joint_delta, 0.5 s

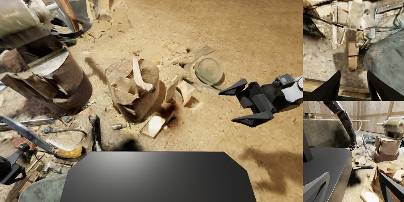R joints -33 60 55 -90 -20 67 -46, 401 -201 418, -16 99 -1, 99 16 0, 85. L joints 11 -68 -74 57 64 -21 -28, 231 589 98, -16 4 -99, -36 -93 3, 45. Torso joints 328. Base. Camera 217 24 759, 50 0 -87, 0 -100 1

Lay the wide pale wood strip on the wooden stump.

R500500500500500500500499 L523623489302460431558499 B500500500
